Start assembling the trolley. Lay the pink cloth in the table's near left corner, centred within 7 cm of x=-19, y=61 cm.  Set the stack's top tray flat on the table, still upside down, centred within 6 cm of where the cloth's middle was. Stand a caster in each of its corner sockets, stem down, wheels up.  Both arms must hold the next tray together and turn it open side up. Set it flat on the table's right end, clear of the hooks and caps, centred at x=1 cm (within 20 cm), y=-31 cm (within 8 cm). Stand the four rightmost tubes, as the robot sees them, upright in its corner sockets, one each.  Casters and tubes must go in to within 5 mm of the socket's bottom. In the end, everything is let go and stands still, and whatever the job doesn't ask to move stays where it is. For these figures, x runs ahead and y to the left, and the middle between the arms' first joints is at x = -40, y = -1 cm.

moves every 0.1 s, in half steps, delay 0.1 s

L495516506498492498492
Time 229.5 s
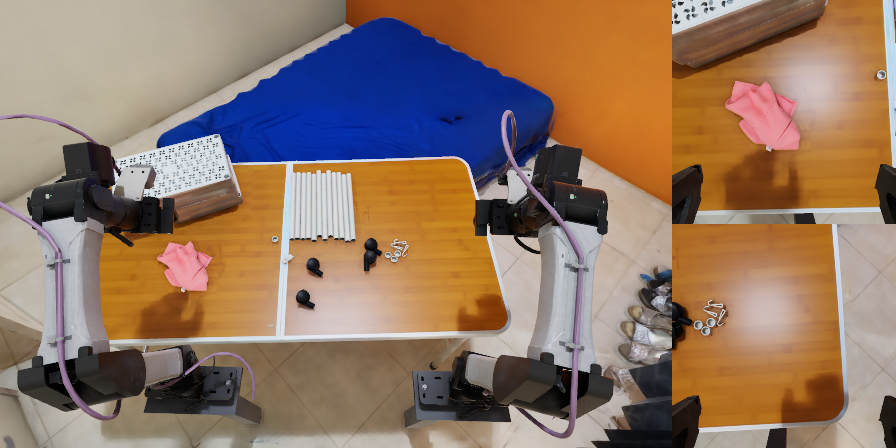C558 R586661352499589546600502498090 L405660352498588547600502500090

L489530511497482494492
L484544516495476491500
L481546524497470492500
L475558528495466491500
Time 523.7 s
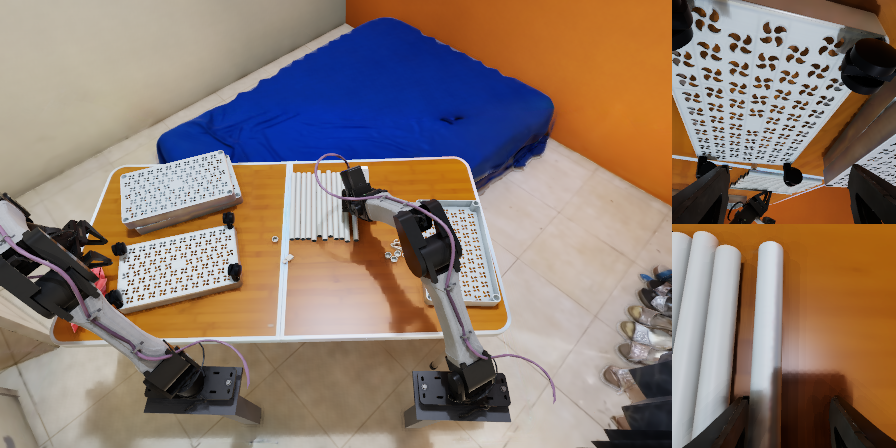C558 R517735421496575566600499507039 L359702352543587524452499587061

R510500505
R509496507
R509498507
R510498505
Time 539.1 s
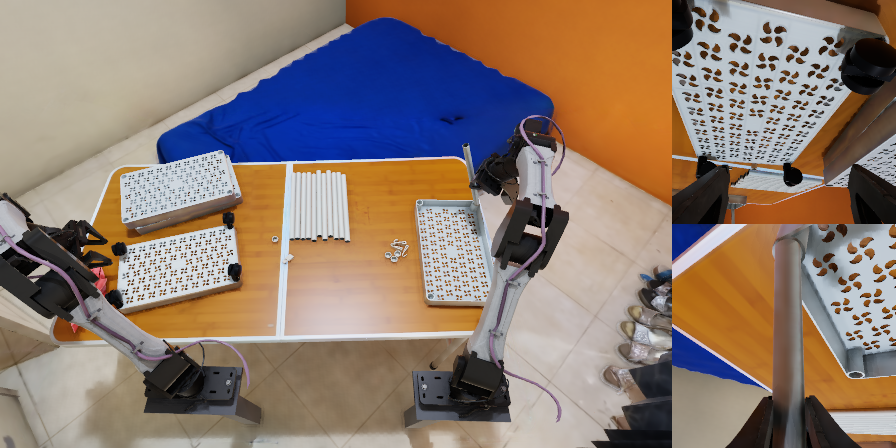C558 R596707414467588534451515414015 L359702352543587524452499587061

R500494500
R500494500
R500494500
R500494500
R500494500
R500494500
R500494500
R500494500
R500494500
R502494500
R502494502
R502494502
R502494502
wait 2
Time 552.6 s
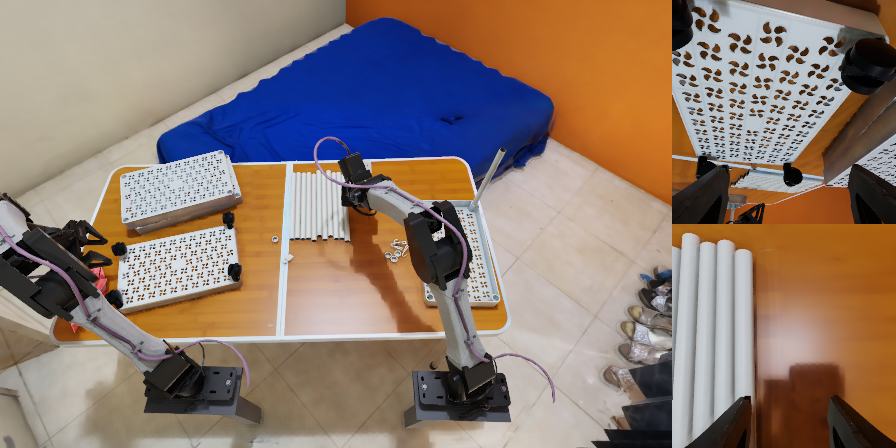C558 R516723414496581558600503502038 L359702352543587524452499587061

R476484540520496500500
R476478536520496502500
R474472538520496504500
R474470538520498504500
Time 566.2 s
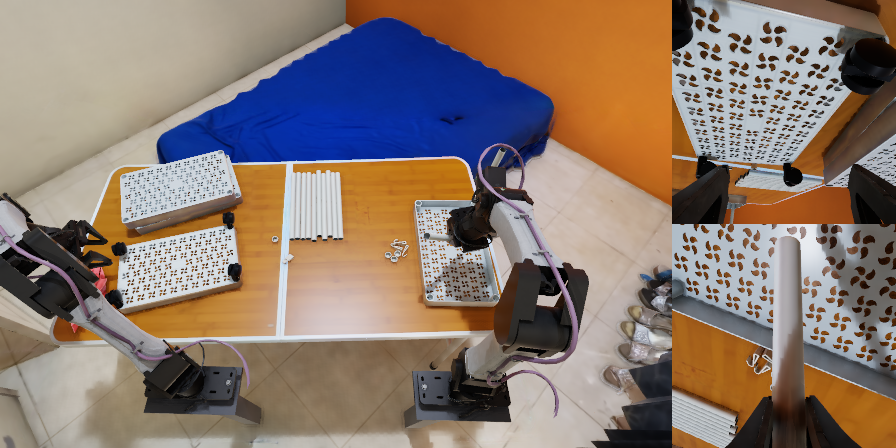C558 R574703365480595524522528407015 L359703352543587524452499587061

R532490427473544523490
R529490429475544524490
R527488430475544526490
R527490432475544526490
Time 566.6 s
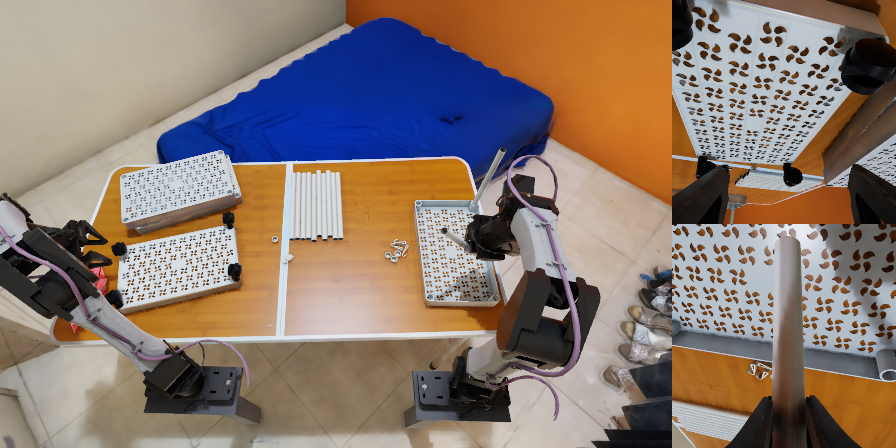C558 R582701358476594523496522403015 L359703352543587524452499587061

R525490432475544526490
R521490434477544526490
R519490436479544526490
R520488442481544526490
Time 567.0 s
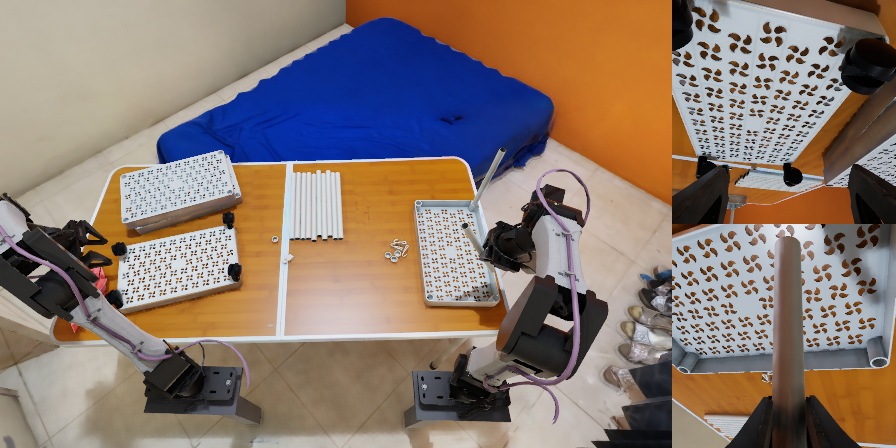C558 R589699352473593524470516406015 L359703352543587524452499587061

R519490448483542524490
R508494459486530521490
R496504465488520517490
R487514469488512515490
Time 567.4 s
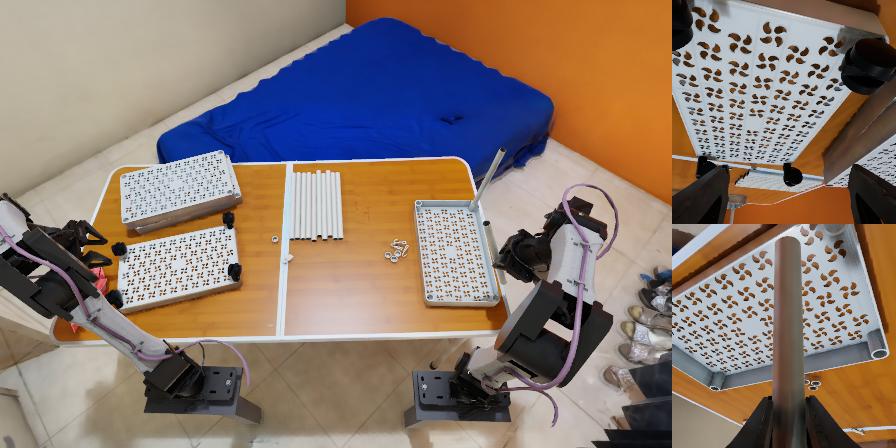C558 R596698347472592527450510414015 L359703352543587524452499587061

R487518469488510515490
R493516475491508511490
R494514479493508509490
R494514479493506509490
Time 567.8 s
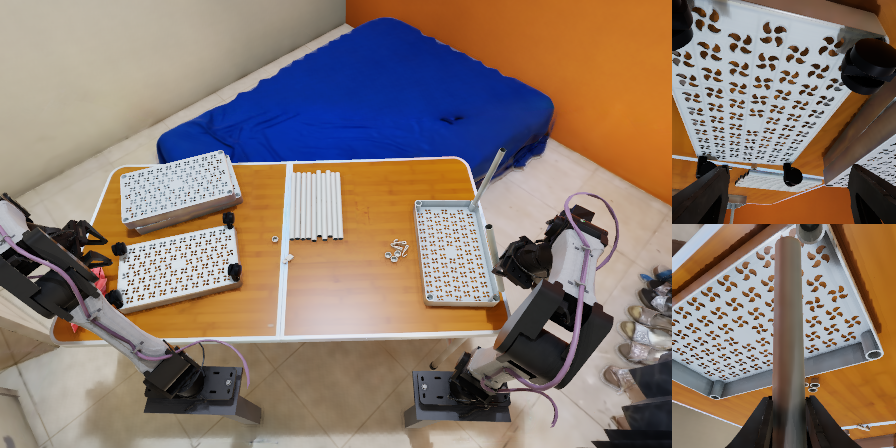C558 R596701345470592526446506416015 L359703352543587524452499587061

R494514479493506509490
R494510481493504509490
R490506483493502509490
R488504485493502509490
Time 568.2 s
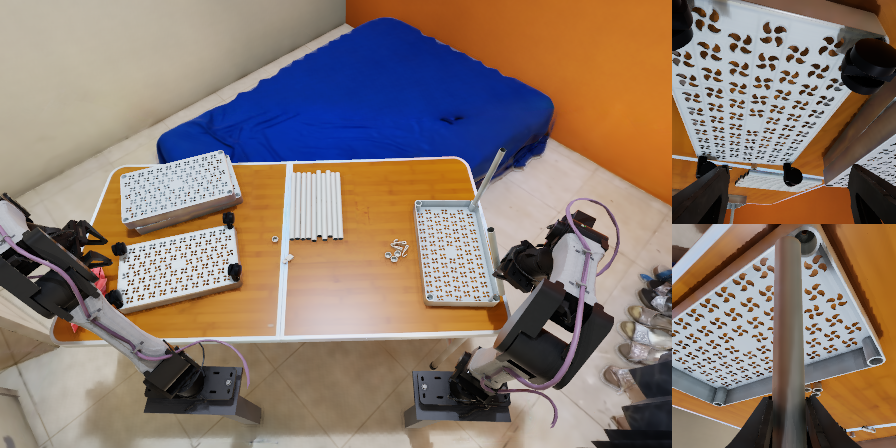C558 R597703344470592526443505418015 L359703352543587524452499587061

R486502484493500509490
R488502485493500507490
R488502485493500507490
R488502485493500507490
R488502485493500507490
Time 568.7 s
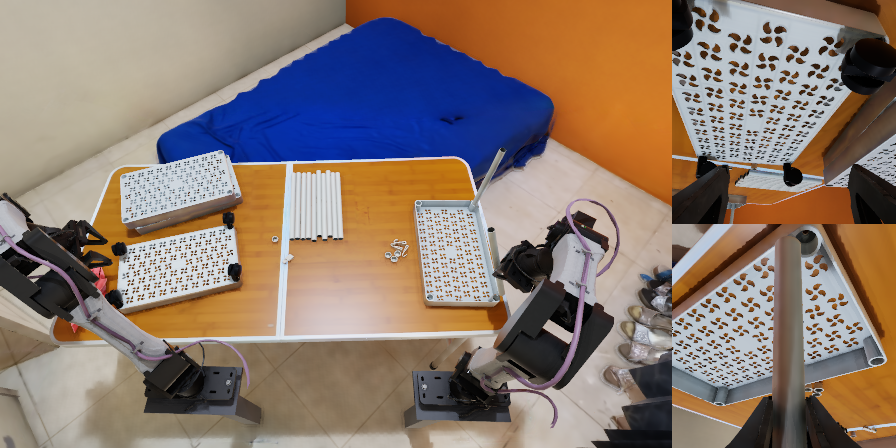C558 R597703344470592527443505418015 L359703352543587524452499587061

R489502487493500507490
R491500491495500506490
R495502493
hold
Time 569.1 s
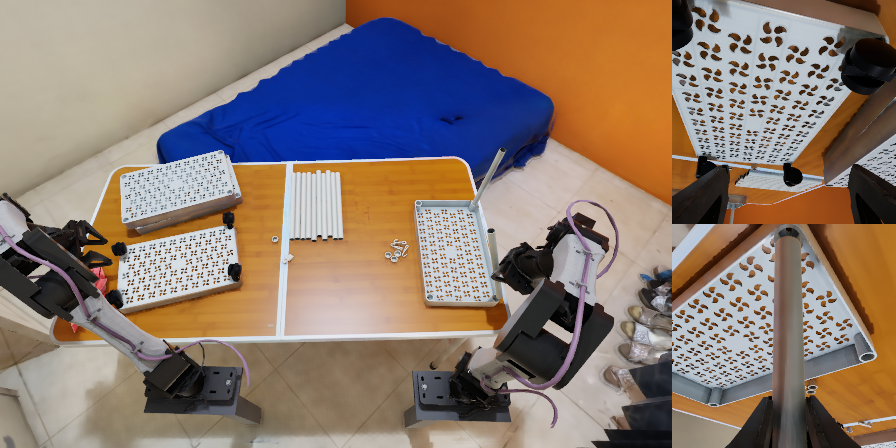C558 R595703342467591525442501418015 L359703352543587524452499587061

hold
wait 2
R500506504
R499512506
R501512506
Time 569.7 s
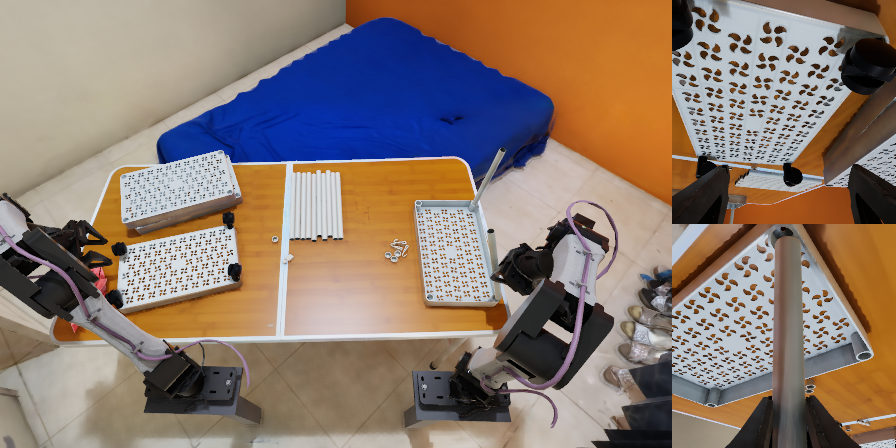C558 R595703341467591524442500418015 L359703352543587524452499587061

R503514508
R505512509
R503510508
R503506508
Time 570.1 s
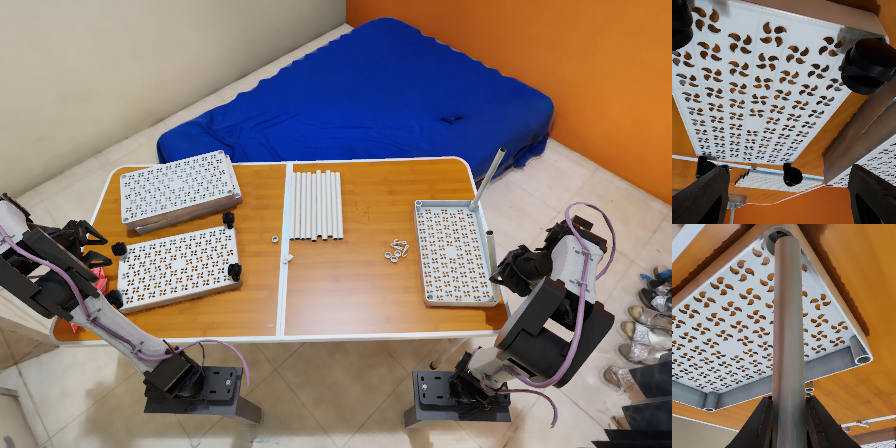C558 R595705341466591523442499418015 L359703352543587524452499587061

R503504508
R503502508
R503502508
R503502506
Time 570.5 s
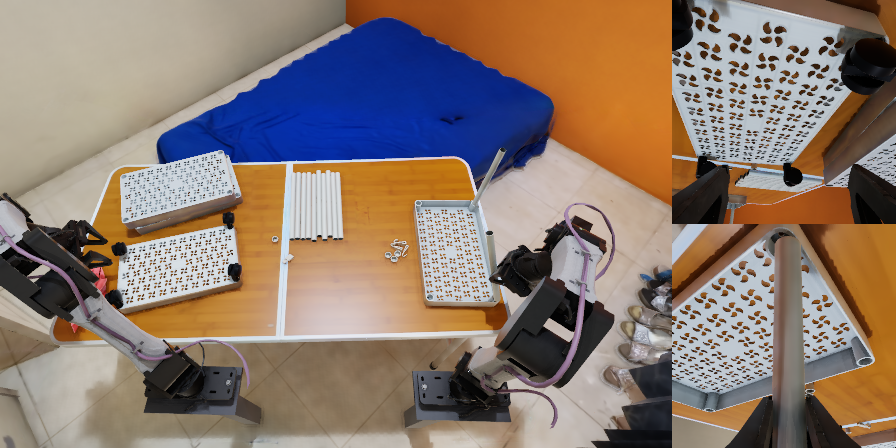C558 R595705342466591524442500418015 L359703352543587524452499587061

R504502504
hold
hold
hold
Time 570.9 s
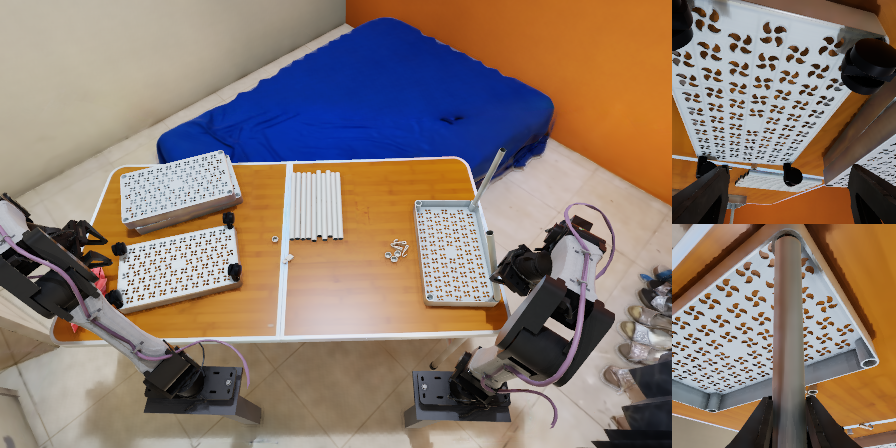C558 R595706342467591524442501418015 L359703352543587524452499587061

hold
R498500502
R496500502
hold
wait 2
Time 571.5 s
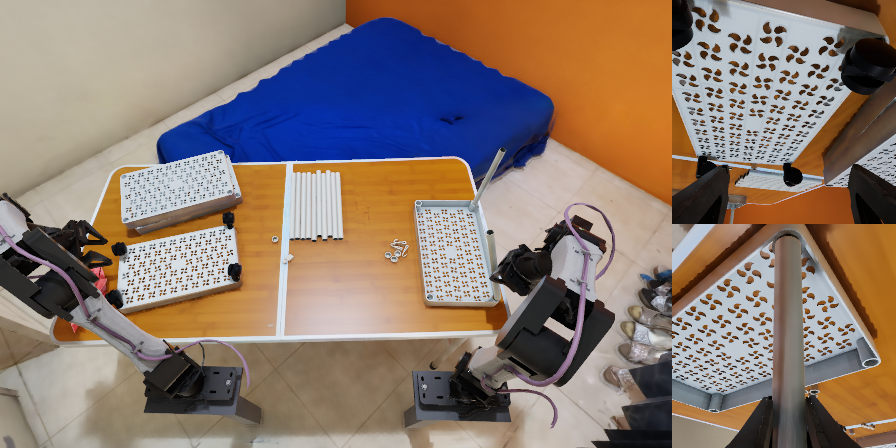C558 R596706342467591525441501419015 L359703352543587524452499587061

R496500502
hold
hold
hold
hold
